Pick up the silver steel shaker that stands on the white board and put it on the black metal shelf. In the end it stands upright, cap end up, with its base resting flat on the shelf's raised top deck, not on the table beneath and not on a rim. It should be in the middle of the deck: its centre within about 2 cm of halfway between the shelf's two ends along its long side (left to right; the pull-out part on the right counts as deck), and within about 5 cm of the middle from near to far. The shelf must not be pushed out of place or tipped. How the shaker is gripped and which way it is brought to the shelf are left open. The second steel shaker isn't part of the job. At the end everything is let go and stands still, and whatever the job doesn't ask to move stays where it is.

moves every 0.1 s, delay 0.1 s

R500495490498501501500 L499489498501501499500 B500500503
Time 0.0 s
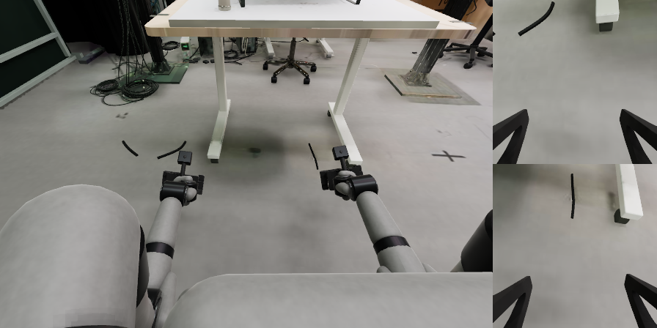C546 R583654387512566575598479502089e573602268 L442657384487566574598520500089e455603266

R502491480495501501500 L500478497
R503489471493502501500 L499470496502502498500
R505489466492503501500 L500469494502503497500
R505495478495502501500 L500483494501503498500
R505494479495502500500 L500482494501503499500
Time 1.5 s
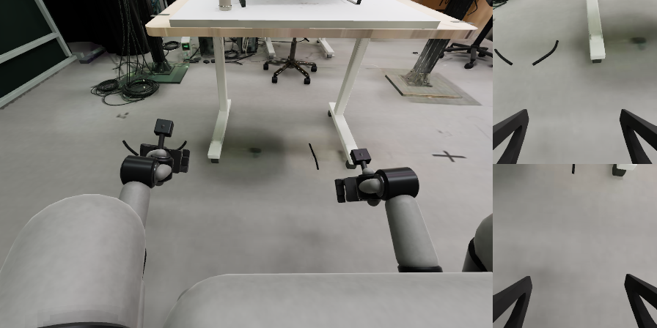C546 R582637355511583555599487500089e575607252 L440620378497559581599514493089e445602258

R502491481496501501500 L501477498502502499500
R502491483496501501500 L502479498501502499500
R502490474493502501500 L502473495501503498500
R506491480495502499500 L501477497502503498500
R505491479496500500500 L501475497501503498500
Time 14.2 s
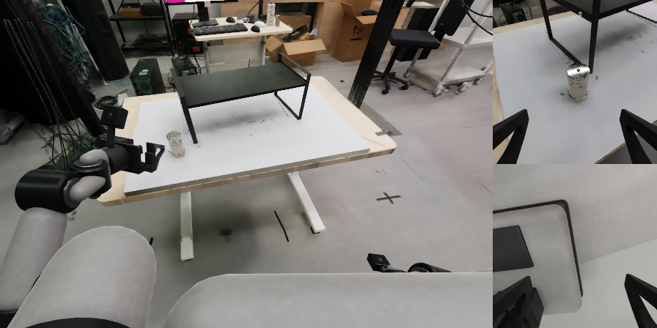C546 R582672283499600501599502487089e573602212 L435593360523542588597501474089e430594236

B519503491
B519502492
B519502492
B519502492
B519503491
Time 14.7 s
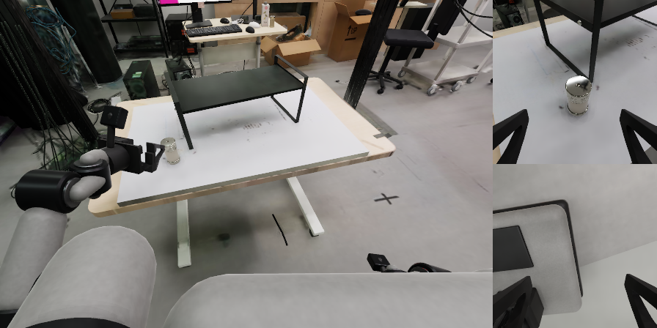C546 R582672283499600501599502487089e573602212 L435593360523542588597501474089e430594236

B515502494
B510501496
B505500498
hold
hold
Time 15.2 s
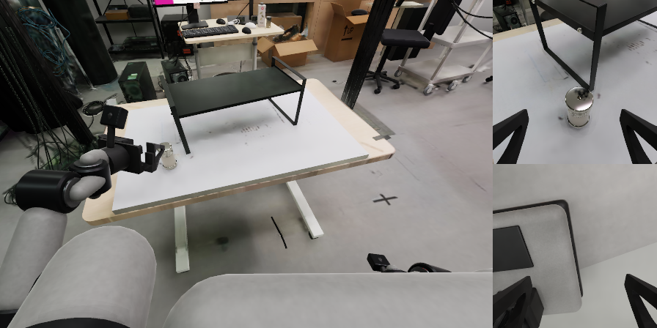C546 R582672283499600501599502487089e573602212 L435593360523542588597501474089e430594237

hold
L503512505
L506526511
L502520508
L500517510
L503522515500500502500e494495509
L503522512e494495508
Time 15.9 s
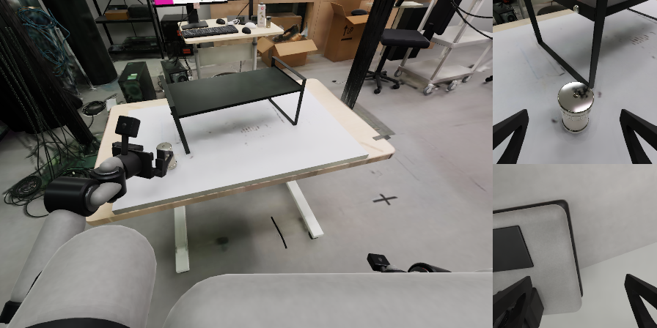C546 R582672283499600501599502487089e573602212 L438604364524542588596500473089e430595238

L501516514
L504515519
L503514515500499501495
L500506512501499501495
L500499508501500501491
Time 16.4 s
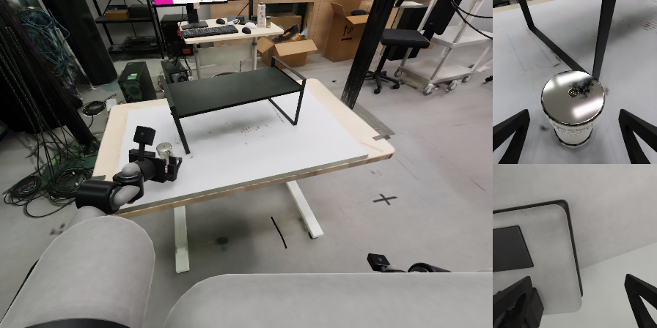C546 R582672283499600501599502487089e573602212 L440615371524543587596500474085e429594243

L499499503500500500491
L499498501500500500491
L499498501500499500491
L499498501500499500491
L499498501500500500491
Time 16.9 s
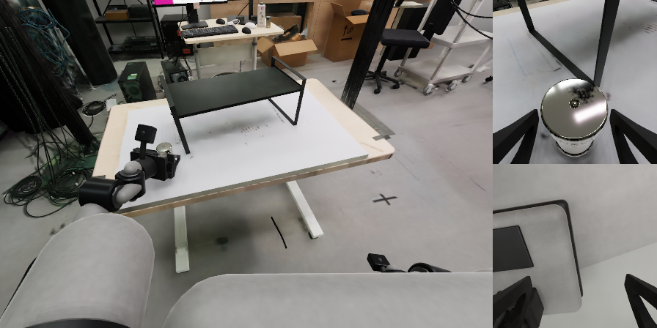C546 R582672283499600501599502487089e573602212 L440615372523543587597501474067e429594244

L500499500500500500491
L499499500500500500491
L499499500500500500491
L500500500500500500491
L500500500500500500491
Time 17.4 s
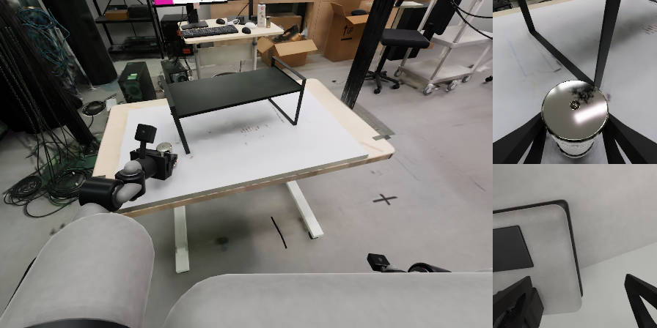C546 R582672283499600501599502487089e573602212 L440614373523543587597501474049e429594244

L500500500500500500491
L500499500500500500491
L500499500500500500491
L500499500500500500495
L500500500500500500495
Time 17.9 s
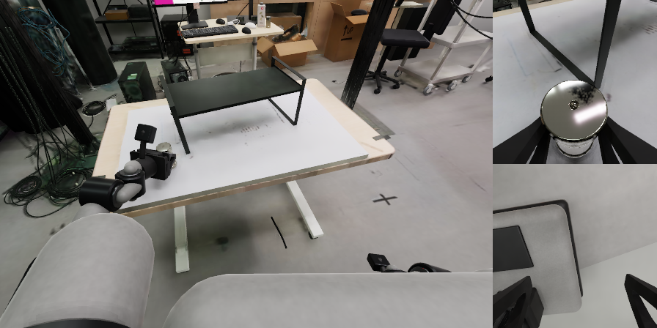C546 R582672283499600501599502487089e573602212 L440614373523543587597501474042e429594245

L500485500500500500495
L500470500500500500506
L501453502
L502445503
L501444502
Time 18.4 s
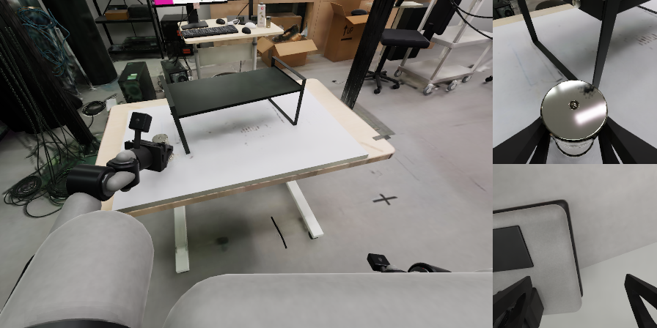C546 R582672283499600501599502487089e573602212 L440604372523544587597500474042e428593247

L502446501
L501446502
L502445502e491484521
L502443502e491482523
L501444501
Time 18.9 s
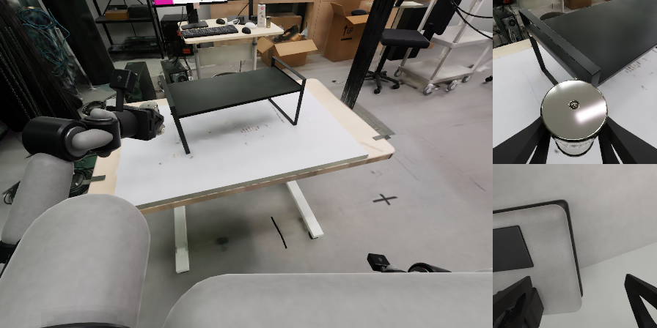C546 R582672283499600501599502487089e573602212 L440579372524544587597499474042e425588255

L501464501
L502484501
L502499499
L502499499
L502499499
L502499499
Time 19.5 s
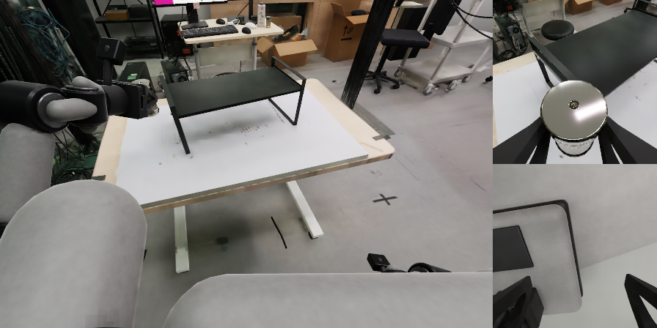C546 R582672283499600501599502487089e573602212 L440567373523543587597501474042e423584261

hold
hold
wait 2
L509494511
L518489522
L515486518
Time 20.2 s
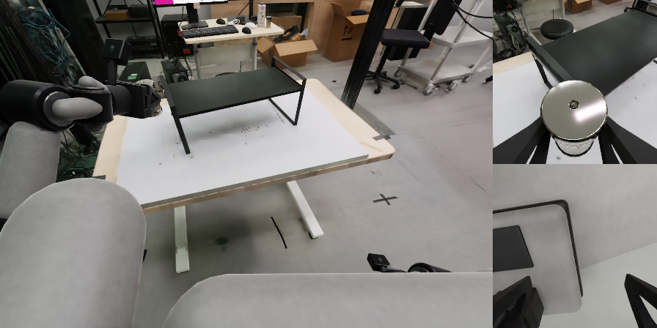C546 R582672283499600501599502487089e573602212 L443567375524543587596500474042e424583264

L511483519
L516488524
L522486528
L511486518
L512488518
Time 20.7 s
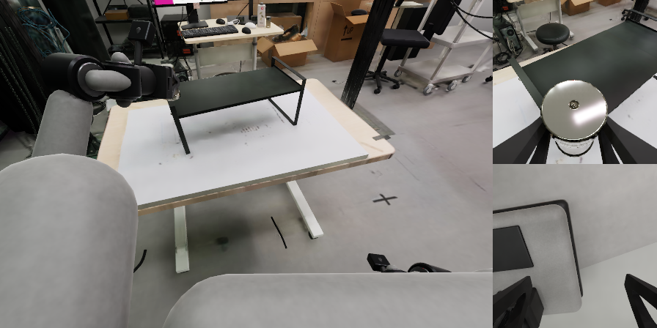C546 R582672283499600501599502487089e573602212 L452562386524543587596500473042e428579277

L517491524
L524489529e523494529
L513487519e519498520
L517491517
L521496523
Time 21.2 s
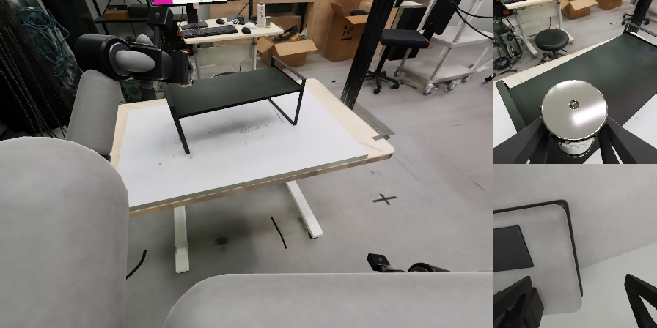C546 R582672283499600501599502487089e573602212 L459559396523543588597500475042e435576287

L525494529
L514490519e518495515
L514492518e520497514
L521498523
L526499528
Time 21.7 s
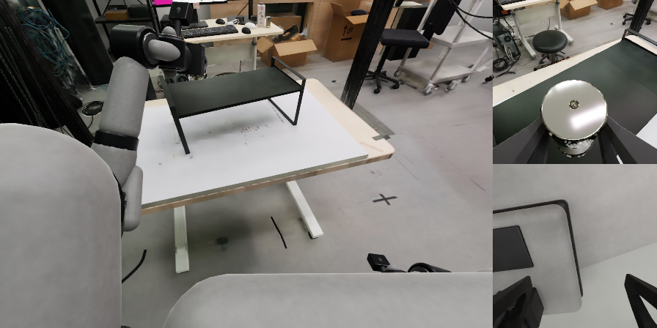C546 R582672283499600501599502487089e573602212 L468559407522543587597500475042e443573295

L517495518
L516497518
L520503523e521493512
L526509526e527492514
L520501516
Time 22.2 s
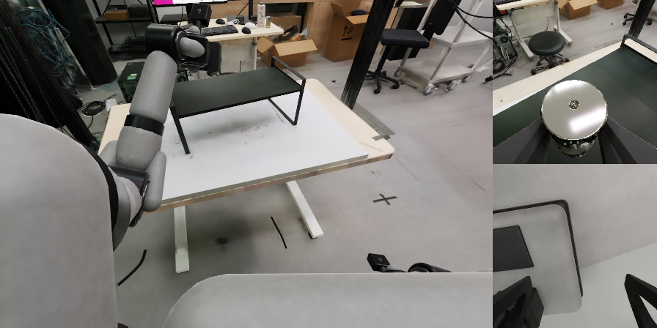C546 R582672283499600501599502487089e573602212 L477562419522543587597500476042e451569302

L517505514502501500500
L515512518
L517521517
L514514512
L509508508
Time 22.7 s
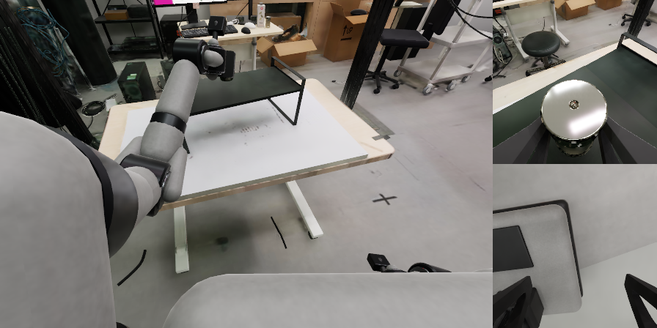C546 R582672283499600501599502487089e573602212 L484570427522543587597499476042e459567305

L507506506
L506510504
L504510503
L504508502
L504507502
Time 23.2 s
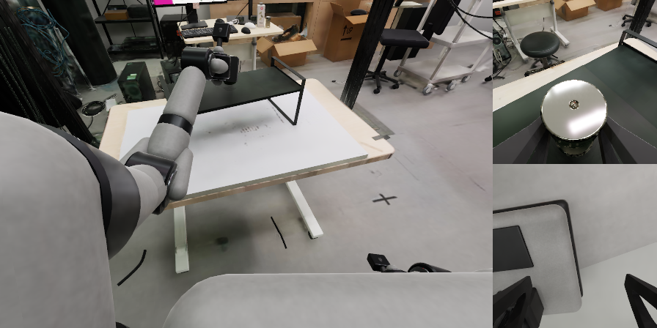C546 R582672283499600501599502487089e573602212 L486574429522542588597500476042e461566306

L502505501
L502506500
L502507500
L503508500
L502506500
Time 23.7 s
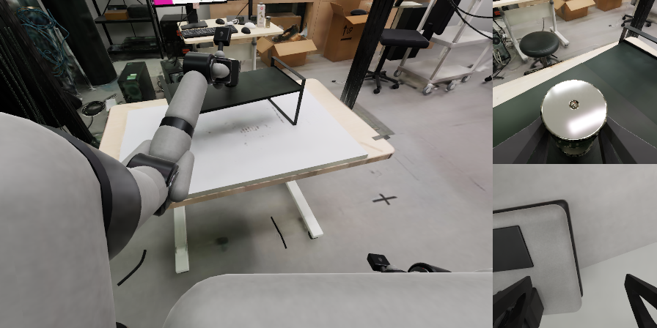C546 R582672283499600501599502487089e573602212 L487577430522541588597500475042e461567305

L502502500
L502500501
L502500501
hold
hold
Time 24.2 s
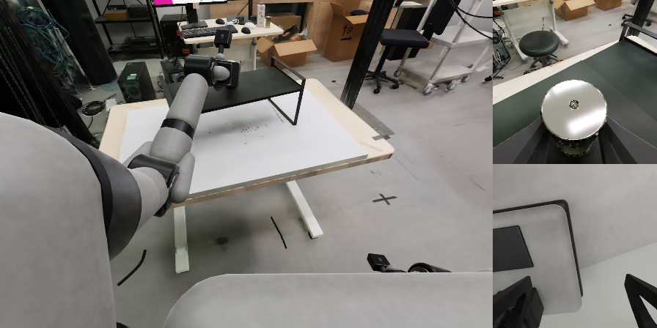C546 R582672283499600501599502487089e573602212 L487578430523541588597500475042e462567305

hold
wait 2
L500500500500500500526
L500499500500500500526
L500498500500500500516
hold
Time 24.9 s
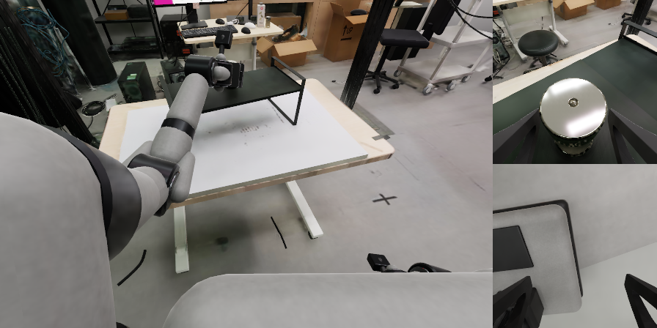C546 R582672283499600501599502487089e573602212 L487578430523542588597500475066e462567305

hold
hold
hold
L497493491500500500523
L494487481500500500523
L489475472500499501512
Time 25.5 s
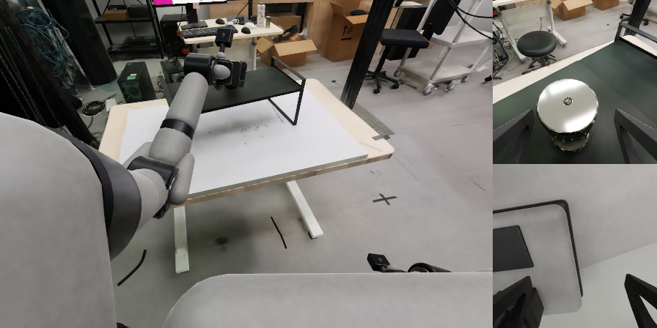C546 R582672283499600501599502487089e573602212 L488575427524541588596500474083e461568305

L486471467
L488459473
L488454480e502497502
L493471490e505498503
L501486497
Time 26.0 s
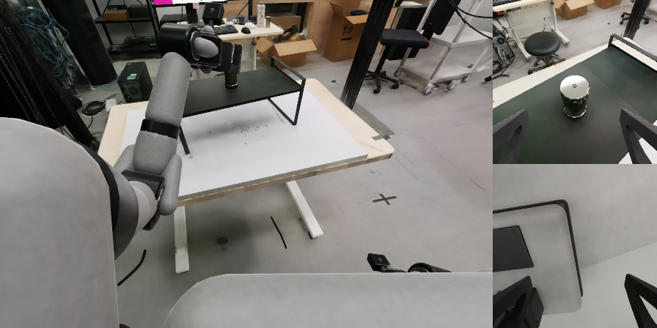C546 R582672283499600501599502487089e573602212 L483559414522543588597501475089e456572302

hold
L499502500
hold
hold
hold
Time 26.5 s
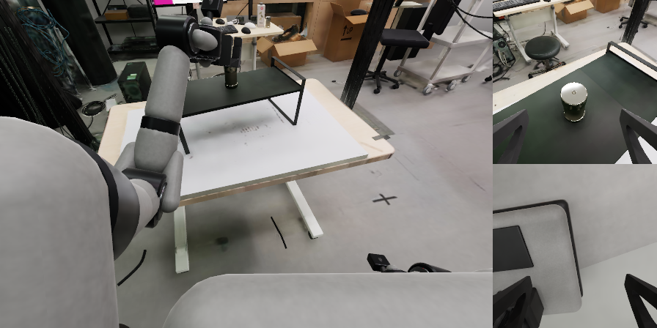C546 R582672283499600501599502487089e573602212 L483556414522542588597501475089e457571302

hold
hold
hold
hold
hold
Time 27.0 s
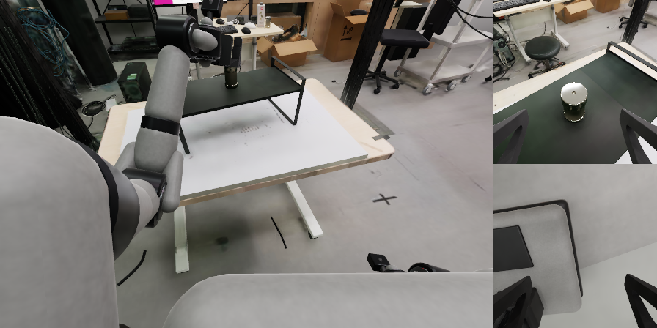C546 R582672283499600501599502487089e573602212 L483556414522542588597501475089e457571302

hold
hold
hold
hold
hold
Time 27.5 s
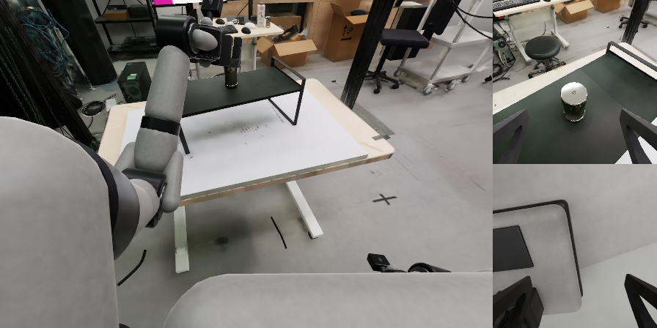C546 R582672283499600501599502487089e573602212 L483556414522542588597501475089e457571302

done
